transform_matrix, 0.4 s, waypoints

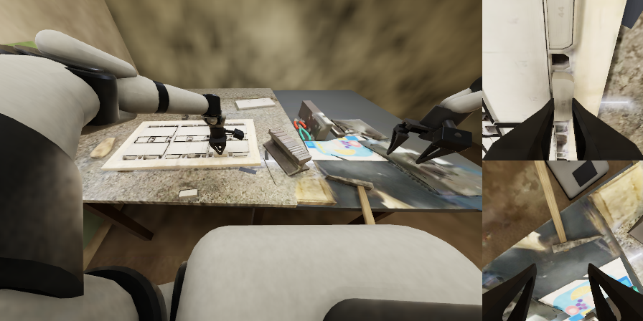R 346 -420 195, -13 9 -99, 58 82 0, 64. L 535 155 48, -1 0 -100, -100 -4 1, 22. Base. Camera 63 59 468, 70 0 -72, -1 -100 0
right matrix: -0.805 0.579 -0.132 0.346 0.572 0.815 0.093 -0.420 0.161 0.000 -0.987 0.195; gripper: 0.064
left matrix: 0.036 -0.999 -0.008 0.535 -0.999 -0.036 0.000 0.155 0.000 0.008 -1.000 0.048; gripper: 0.022
base: 0.000 0.000 0.000

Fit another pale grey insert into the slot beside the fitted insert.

right matrix: -0.804 0.580 -0.131 0.346 0.572 0.815 0.093 -0.421 0.161 0.000 -0.987 0.195; gripper: 0.065
left matrix: 0.040 -0.999 -0.012 0.535 -0.999 -0.039 -0.004 0.154 0.003 0.012 -1.000 0.039; gripper: 0.012
